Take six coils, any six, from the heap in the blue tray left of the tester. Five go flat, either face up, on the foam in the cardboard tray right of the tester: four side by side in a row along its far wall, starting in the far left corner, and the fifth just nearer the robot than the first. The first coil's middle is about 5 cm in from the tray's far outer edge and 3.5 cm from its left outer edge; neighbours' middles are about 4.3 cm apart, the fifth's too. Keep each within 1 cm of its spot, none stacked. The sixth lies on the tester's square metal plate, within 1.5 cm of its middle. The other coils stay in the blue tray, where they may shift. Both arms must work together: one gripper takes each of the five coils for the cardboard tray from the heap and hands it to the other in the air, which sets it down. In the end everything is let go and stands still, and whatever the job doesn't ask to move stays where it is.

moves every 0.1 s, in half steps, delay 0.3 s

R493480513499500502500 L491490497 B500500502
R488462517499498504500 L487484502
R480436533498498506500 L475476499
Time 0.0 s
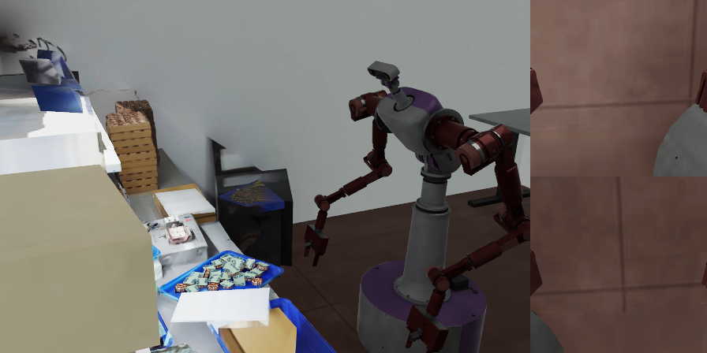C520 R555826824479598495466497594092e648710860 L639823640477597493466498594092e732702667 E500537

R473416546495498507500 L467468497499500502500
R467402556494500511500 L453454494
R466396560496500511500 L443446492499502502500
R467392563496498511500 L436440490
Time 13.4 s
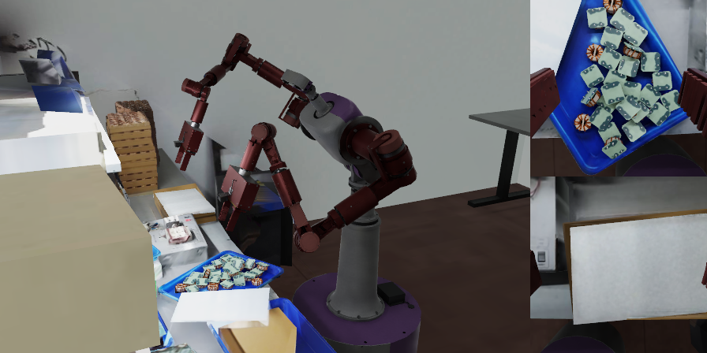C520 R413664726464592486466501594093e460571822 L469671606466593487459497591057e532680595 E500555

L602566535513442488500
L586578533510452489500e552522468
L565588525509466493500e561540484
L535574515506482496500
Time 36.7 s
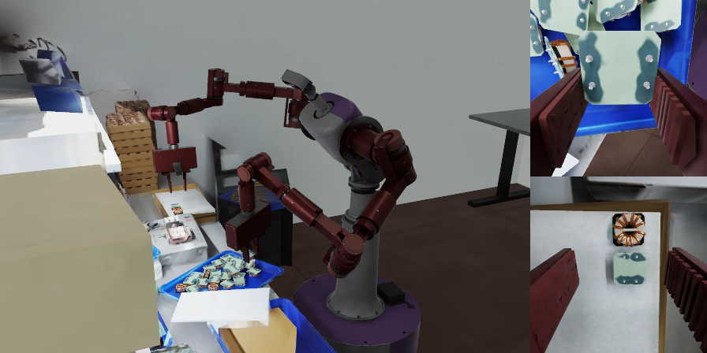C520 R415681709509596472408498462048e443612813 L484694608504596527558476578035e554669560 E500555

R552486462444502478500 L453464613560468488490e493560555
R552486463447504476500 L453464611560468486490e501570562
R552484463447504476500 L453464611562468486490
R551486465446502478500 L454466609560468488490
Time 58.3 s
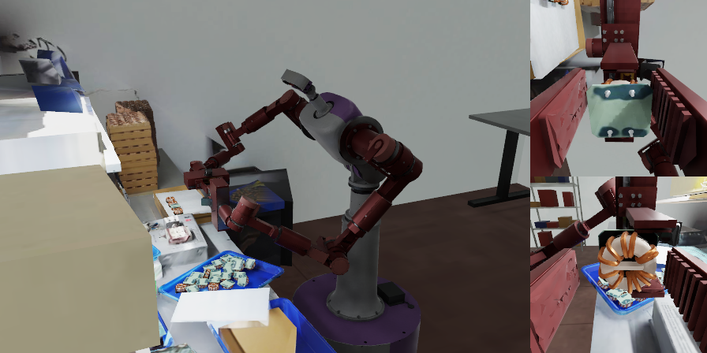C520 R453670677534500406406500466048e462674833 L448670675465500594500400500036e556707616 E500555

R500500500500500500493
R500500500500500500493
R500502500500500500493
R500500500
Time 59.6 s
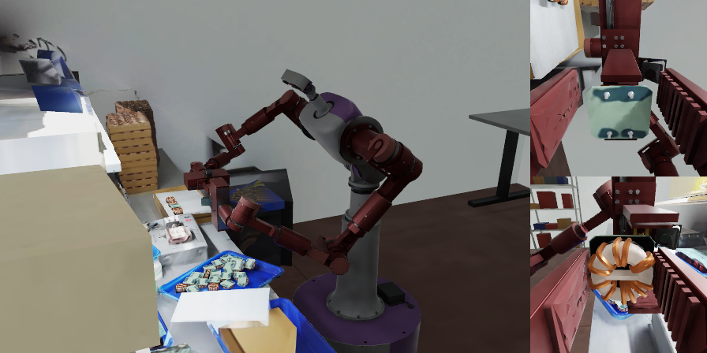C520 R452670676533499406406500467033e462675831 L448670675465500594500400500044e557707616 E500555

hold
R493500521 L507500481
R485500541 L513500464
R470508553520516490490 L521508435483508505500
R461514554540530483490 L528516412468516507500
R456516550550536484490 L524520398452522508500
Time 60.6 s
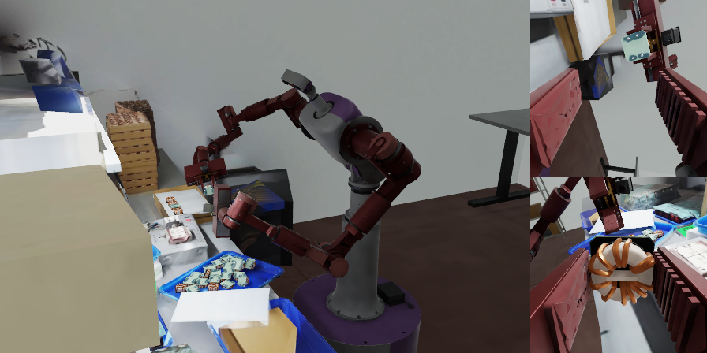C520 R443675691510534406404527500032e457643847 L456676650482533593510407535044e549695594 E500555

R457508538557540484490e485316441 L520524397441526511500
R457508538557540484490e493348425 L522524397441526511500
R459508536555536484504 L522524397441526511500
R464512536554536481500 L519524399442526509500
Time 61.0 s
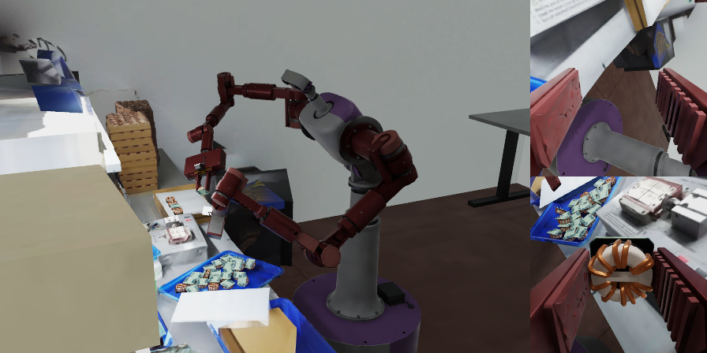C520 R436679697495564423414536535032e452612843 L461682632494565576526428564044e542681581 E500555

R467516537554536479490 L519524400443526509500
R466514535554538479490 L522524397443526511500
R471512534554538479504 L522526397443526511500
R475532529550534480500 L518546413450522508500
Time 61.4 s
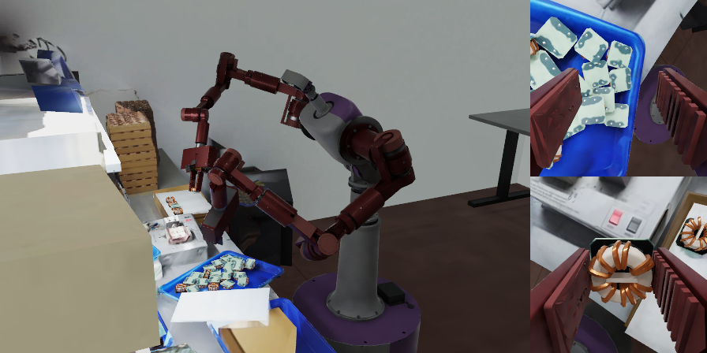C520 R428682706490590458433525570032e450592824 L465688611500591542545463581043e540671572 E500555

R476554525545532480490 L516566431459516507500
R488560515526518488490 L511564464480508503500
R500556500507504498504 L504550489
R500532500 L501526498
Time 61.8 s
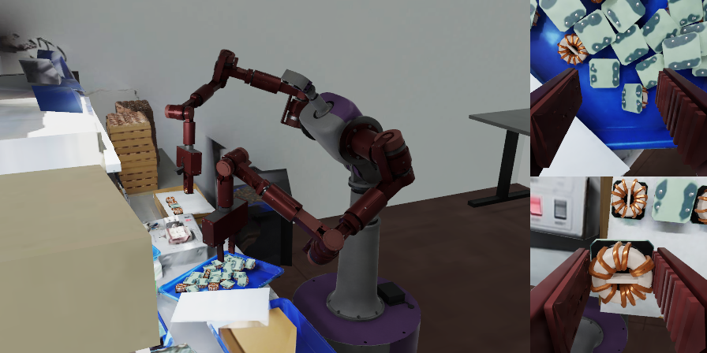C520 R421689713498600496458503591032e449588803 L468697593496600506560497580043e544668567 E500555

R500508500500500500490 L500508500
hold
R500500500500500500504
hold
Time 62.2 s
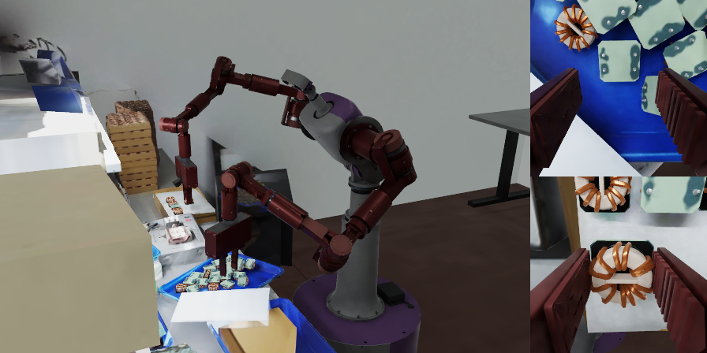C520 R421697714500600500460500591032e447593796 L469703591496600504561499579043e548671566 E500555

R500500500500500500490
R500508494 L498514499498498493500
R500518487500498500504 L498530499496496488500
R500526487 L501540498496498492500
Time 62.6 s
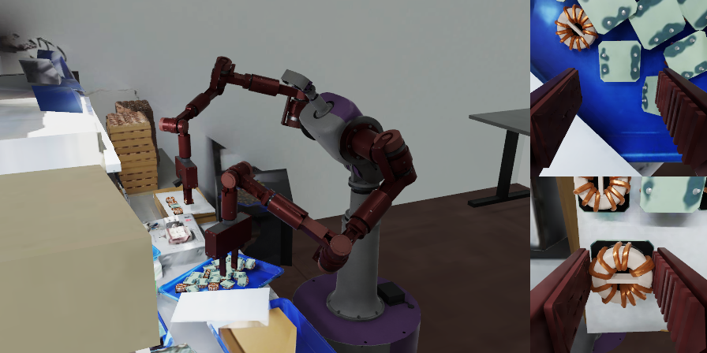C520 R421697713500600500459500591032e447594795 L470704590497600504560499580043e548671566 E500555

R501532492500500500490 L501546503
R501524496 L502536501
R500516500500500500504 L500524500
R500512500 L500520500
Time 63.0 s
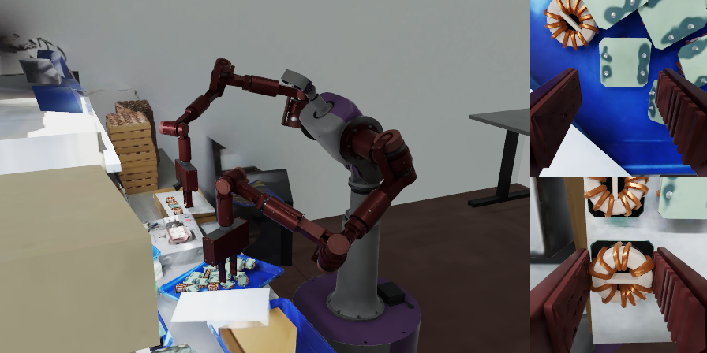C520 R422701711500600499459501591032e447595793 L469711590501600502559498580043e547672567 E500555

R500512500500500500490 L502518501
R500506500 L502510501
R500502500500500500504
hold
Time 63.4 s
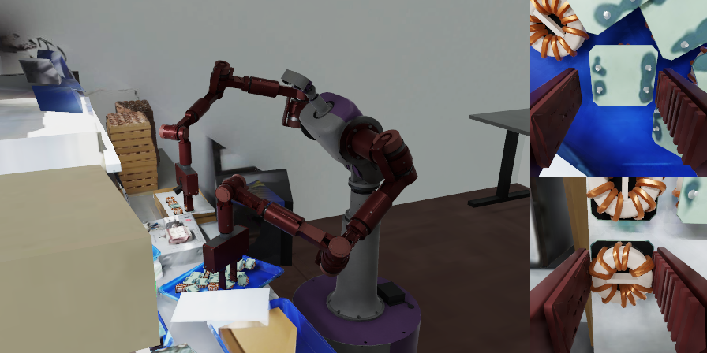C520 R422704710500600499459501591032e446597793 L469716591501600502560497580043e549674568 E500555

R500500500500500500490
R500500500500500500516 L500500500500500500484
R500500500500500500517 L500500500500500500484
R500500500500500500507 L498500499500500500492
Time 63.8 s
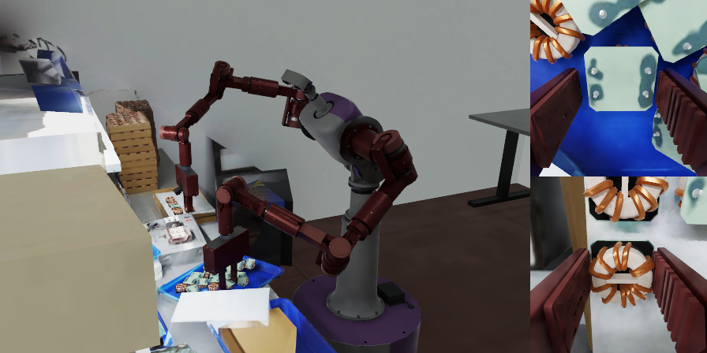C520 R422704710500600499459501591032e446597793 L469716591501600502560497580043e549674568 E500555

L499500502500500500492
L499500502500500500492
hold
R500494500 L500484500
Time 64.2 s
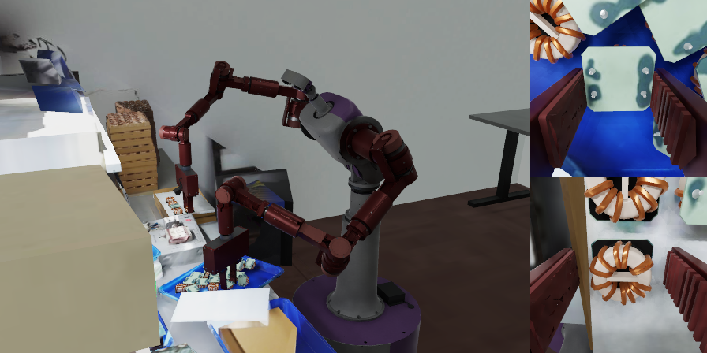C520 R422704710500600499459501591048e446597793 L469716591502600502560497580036e548674568 E500555

R500490500 L500468500
R500484500 L500452500
R500478500 L499440502
R499472502 L495412507
R499470502 L490388509
R497462501 L468392535
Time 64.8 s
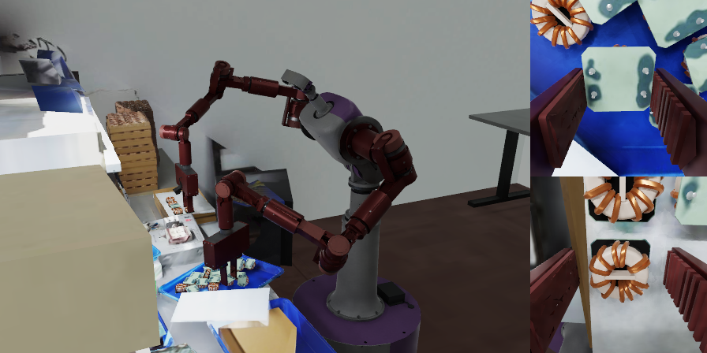C520 R421702711500600500459500591048e447596793 L470708590502600501559498581036e545670568 E500555

R497458503 L448408562
R495454509 L433438586
R490452516499500502500 L425462596e427440561
R485452522499502504500 L420480603497500501490e432444569
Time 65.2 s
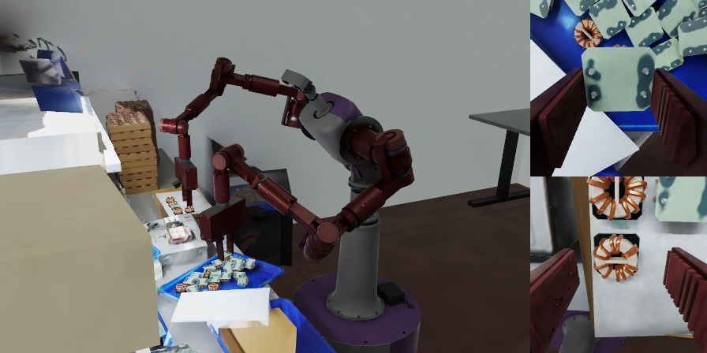C520 R421695711500600500459500591048e448592794 L464686597502600502559497581036e535660572 E500555

R483454528499502504500 L418486602
R481462529497502503500 L421490599
R480466531497502503500 L423488600
R483472530499502504500 L420490603499502502490
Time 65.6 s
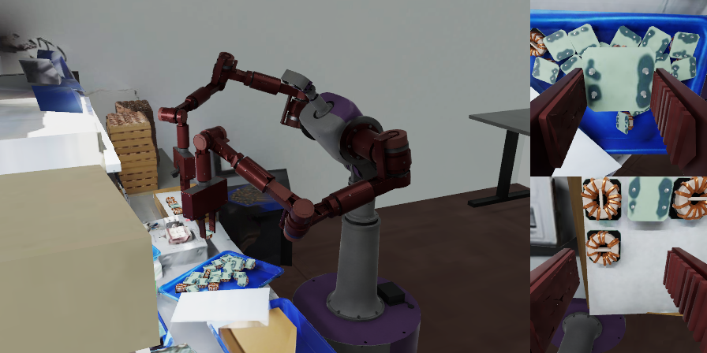C520 R418685716498600499460500591048e449587799 L448682617502600501559498581035e520648586 E500555

R484476526499502504500 L419492605
R485482522 L430510594
R486484521499502504500 L438528584499500502490
R493488514 L466536552
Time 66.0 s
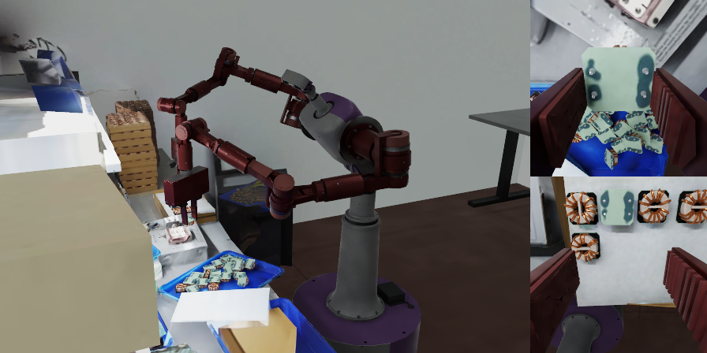C520 R415679721496600497461501592048e450584805 L431680638501600501559498581035e510638607 E500555

R494492511 L491542520
R496496505 L497524508
L500506500
hold
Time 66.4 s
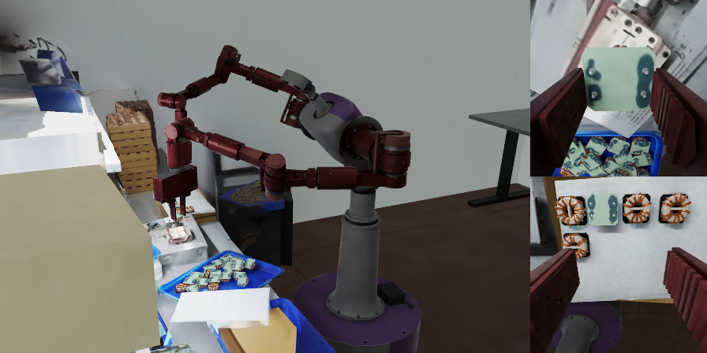C520 R413676725495600497462501592048e451583809 L422688652501600501560499580035e506633625 E500555

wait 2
R497504501500490500500 L500504500
R496506501500478500500 L501506498
R493512502503462499500 L501510496
R489518500503448499500 L501514496
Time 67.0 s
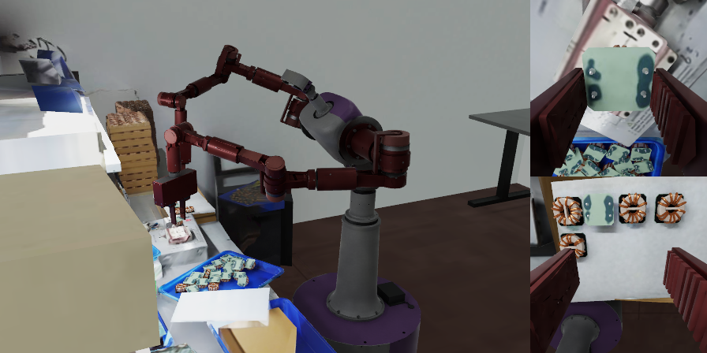C520 R413676725494600497459501591048e451583810 L422689651501600501560499580035e506634625 E500555

R487520500503442499500 L501516498
R487522502503438499500 L499516497e501500485
R487522502503436499500 L501514498e501498485
R487522502503436499500 L501512498
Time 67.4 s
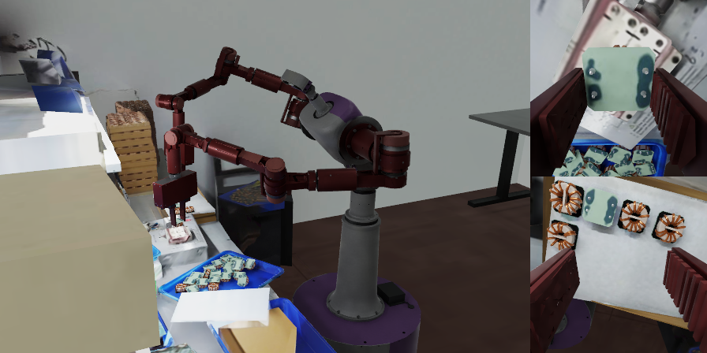C520 R410679726496600496428499570048e450586810 L422691651501600501560499580035e506635624 E500555

R487524500503436499500 L500508500
R487524502503436497500 L500506500
R487522502503436497500 L500506500
R485522499503436499500 L500506500
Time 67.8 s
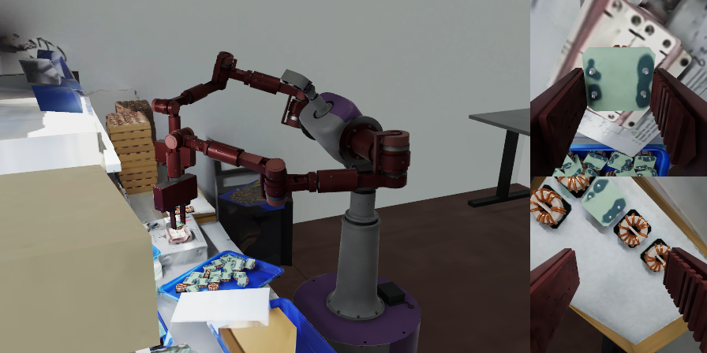C520 R407683726498600496404499527048e448591809 L422693651501600501560499580035e506635623 E500555

R487528500503440499500 L500504500e500492487
R489532500503444499500 L500504500e500490487
R493540502503466499500 L499504497
R497546501502486501500 L500504500
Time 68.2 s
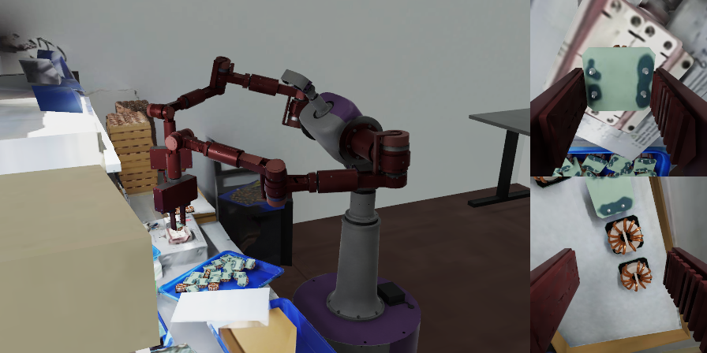C520 R404688727500600498403499478048e446596807 L422695651501600501560499580035e506636622 E500555

R500528500
R500508500
hold
hold
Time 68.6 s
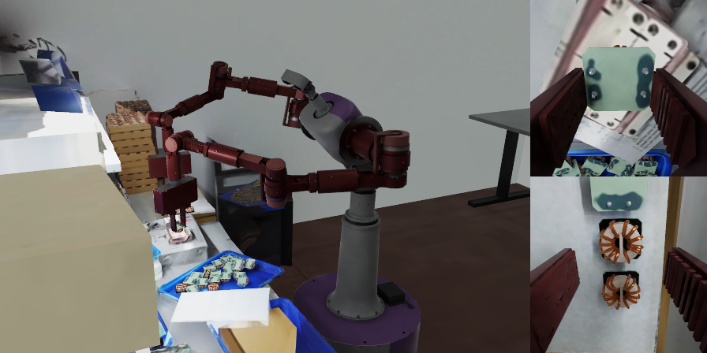C520 R403695726500600499407500462048e445600805 L422696651501600501560499580035e506635622 E500555

R501518498
R499534496
R501538498
R501534498
R500524500
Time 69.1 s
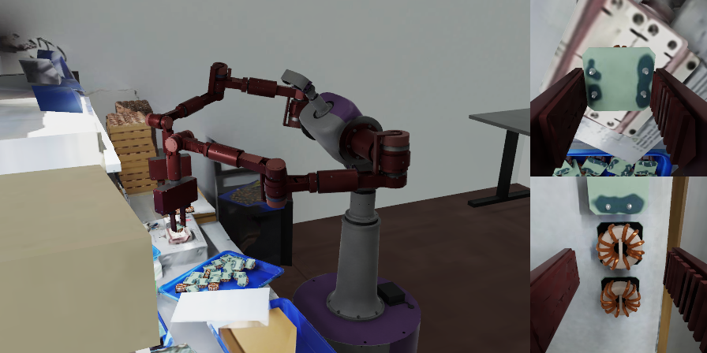C520 R404699726500600499408500462048e445602805 L422696651501600501560499580035e506635621 E500555

R500518500
R500508500500500500477 L500502500500500500517e500492489
R500502500500500500477 L500502500500500500517e500492489
R500500500500500500492 L499498497499500502507
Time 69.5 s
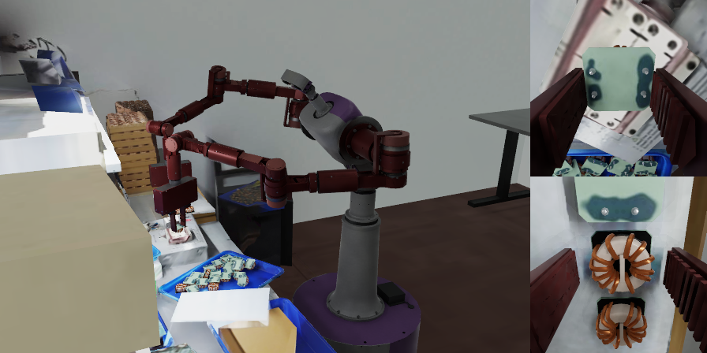C520 R403704726500600499408500462048e444604804 L422696651501600501560499580035e506635621 E500555

R500502500500500500493
R500500500500500500493
R502500501500500500493
R499498502 L500484500
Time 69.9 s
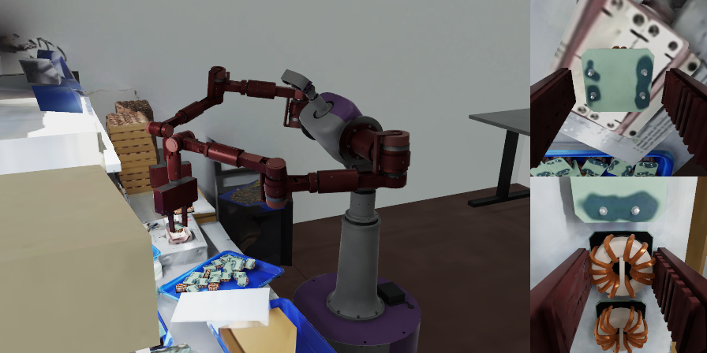C520 R403704726500600499408500462033e444605804 L422696651500600501560500580051e506634620 E500555

R499496504 L500468500
R499496504 L503442499
R499498504 L505424498
R501500504 L512412491
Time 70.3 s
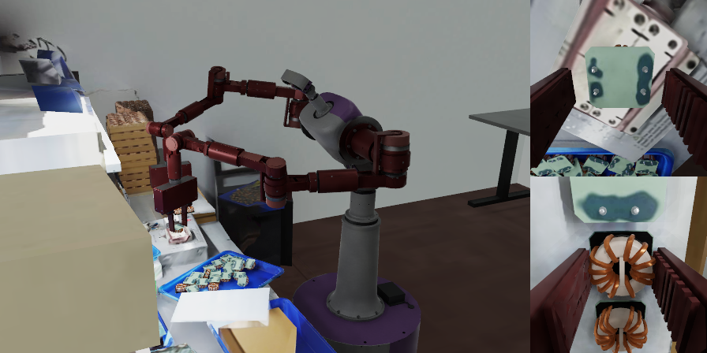C520 R403704726500600499408500462033e444605804 L422691650500600500560500580051e506631620 E500555

R501502504 L519410488
R499504504 L517432489
R499504504 L512454491
L506476496
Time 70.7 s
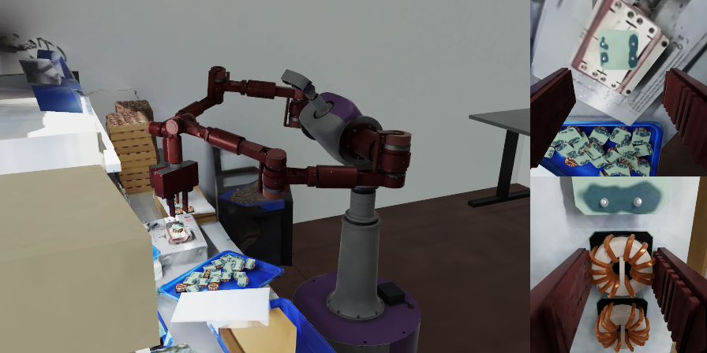C520 R403704727500600499408500462033e444605805 L425676649500600500560500580051e506625618 E500555

L501492498
hold
hold
hold
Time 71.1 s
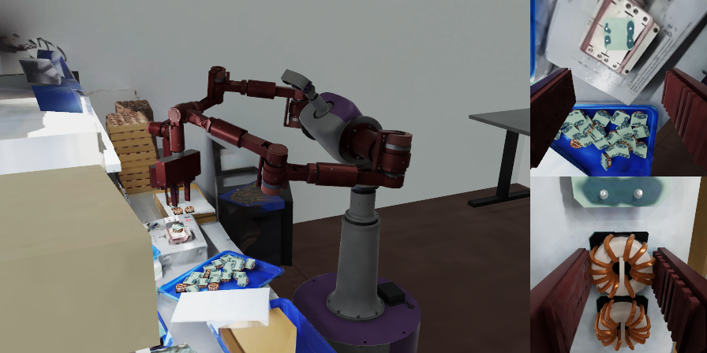C520 R403705727500600499408500462033e444605805 L426670648500600500560500580051e506621616 E500555

R500500500500500500516
R500500500500500500516
R500500500500500500506
hold
hold
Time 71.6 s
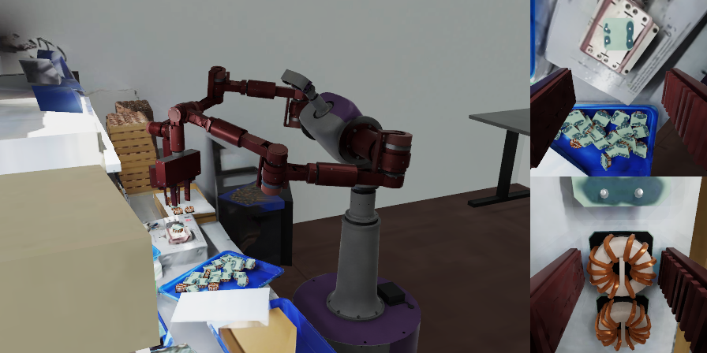C520 R403705727500600499408500462048e444605805 L426670648500600500560500580051e506621615 E500555

hold
R500480500
R500458500
R508428490498500499500
R515404482494500498500
R531402460491500497500
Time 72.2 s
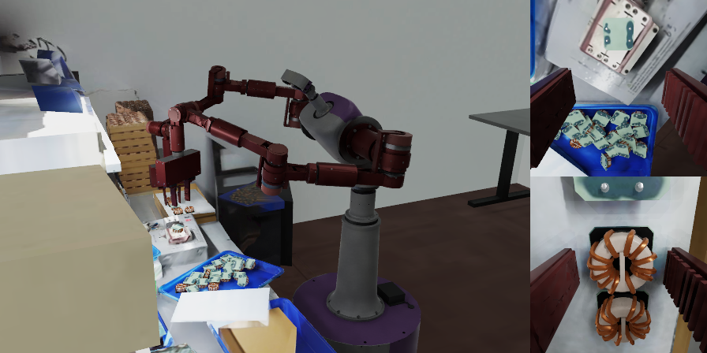C520 R402702728500600500408500462048e445603805 L426670648500600500560500580051e506621615 E500555

R545406444487502493500
R541432451489500494500
R528456468492500497500
R514480484
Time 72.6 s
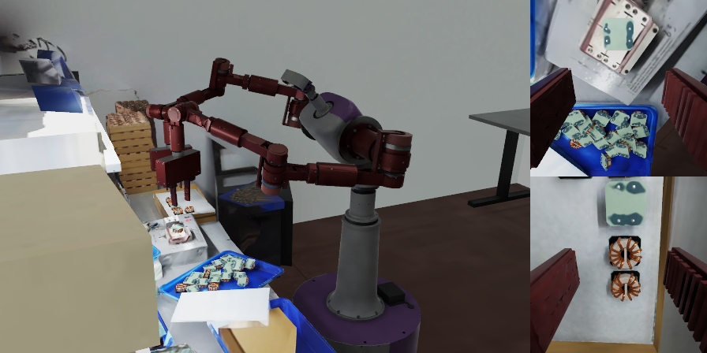C520 R409682721503600494407500462048e446596806 L426670648500600500560500580051e506621615 E500555

R504494495
hold
hold
hold
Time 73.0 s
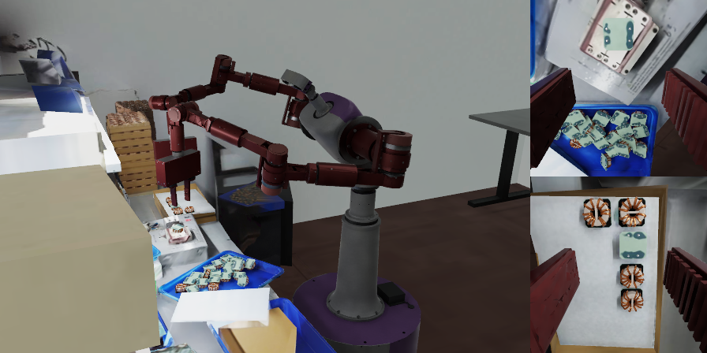C520 R412676716504599490408500462048e447593805 L426670648500600500560500580051e506621615 E500555

hold
hold
hold
hold
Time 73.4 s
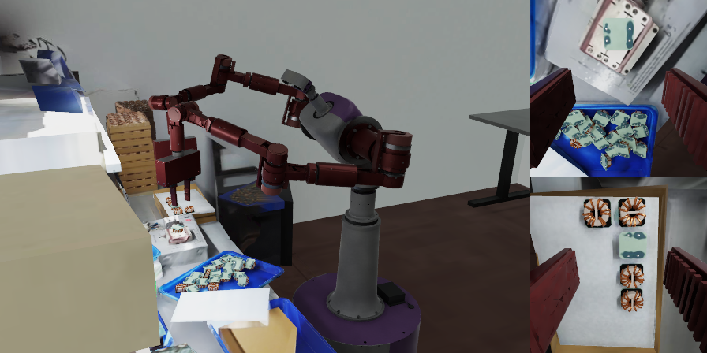C520 R412676716504599490407500462048e447593805 L426670648500600500560500580051e506621615 E500555

hold
hold
hold
hold
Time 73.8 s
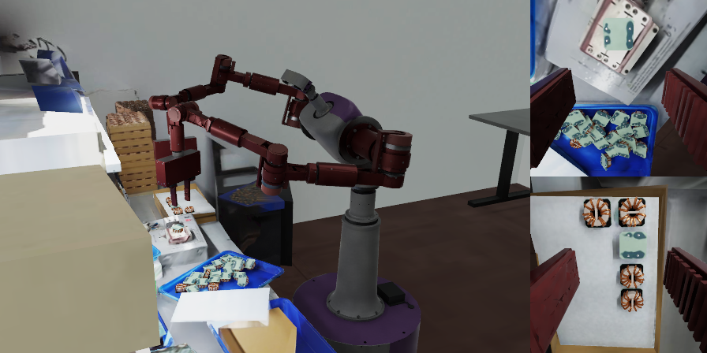C520 R412676716504599490407500462048e447593805 L426670648500600500560500580051e506621615 E500555

hold
hold
hold
hold
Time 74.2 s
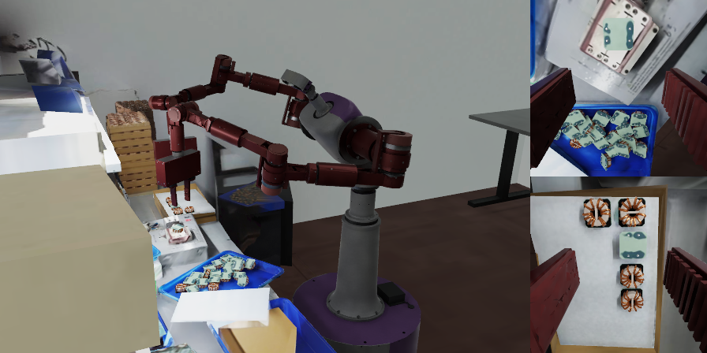C520 R412676716504599490407500462048e447593805 L426670648500600500560500580051e506621615 E500555

done
